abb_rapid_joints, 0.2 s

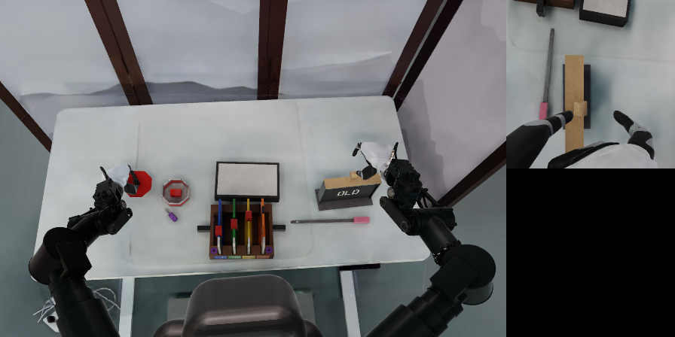R joints 87 -52 -15 72 -55 8 -10, 528 -325 203, 4 35 -94, 99 11 8, 46, tips -32 124 186, -37 184 193, -34 130 137, -57 132 135, -75 133 133. L joints -75 30 28 -56 32 13 17, 538 327 52, 13 -46 -88, 97 25 2, 17, tips 47 131 181, 53 165 188, 48 129 136, 70 131 131, 89 132 128. Camera 1 -12 1275, 43 -2 -90, -1 -100 2
T_ROB_R: MoveAbsJ [87.1,-52.2,-14.8,72.3,-54.9,7.7,-10.5], vmax, fine, tool0;
T_ROB_R: g_MoveTo 46.1;
T_ROB_R: Set_thumb [-32.4,123.9,186.3];
T_ROB_R: Set_index [-37.4,183.9,193.1];
T_ROB_R: Set_middle [-34.3,130.2,137.1];
T_ROB_R: Set_ring [-57.0,132.4,135.2];
T_ROB_R: Set_little [-75.4,132.6,133.3];
T_ROB_L: MoveAbsJ [-75.2,30.3,28.5,-55.7,32.0,13.1,17.1], vmax, fine, tool0;
T_ROB_L: g_MoveTo 16.6;
T_ROB_L: Set_thumb [46.7,130.9,180.6];
T_ROB_L: Set_index [52.8,164.5,188.2];
T_ROB_L: Set_middle [48.0,129.2,135.7];
T_ROB_L: Set_ring [69.6,130.5,131.1];
T_ROB_L: Set_little [88.7,132.3,128.3];

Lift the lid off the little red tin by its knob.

T_ROB_R: g_MoveTo 50.4;
T_ROB_R: Set_thumb [-32.2,124.5,186.1];
T_ROB_R: Set_index [-37.3,183.0,193.1];
T_ROB_L: MoveAbsJ [-73.8,29.0,28.3,-53.9,31.8,13.4,16.4], vmax, fine, tool0;
T_ROB_L: g_MoveTo 0.0;
T_ROB_L: Set_thumb [46.9,130.6,180.7];
T_ROB_L: Set_little [88.7,132.3,128.2];
